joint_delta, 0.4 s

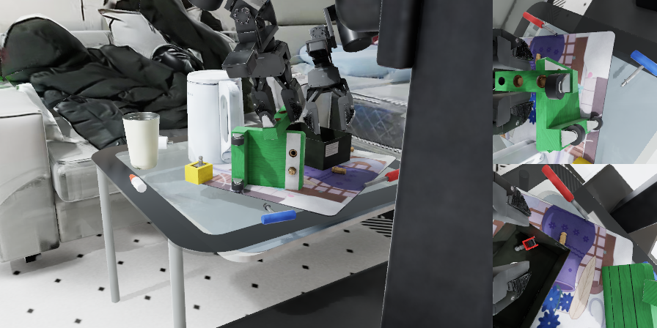R joints -51 -46 78 -76 1 -16 83, 316 -207 82, -49 22 -84, 69 69 -22, 55. L joints -61 42 -88 -126 -74 -52 -46, 242 -1 158, 9 -39 -92, 83 53 -15, 30. Camera -527 573 387, 80 -50 -33, -53 -85 0

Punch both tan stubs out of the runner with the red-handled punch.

R528402507142560887453493 L500500500500500500500470
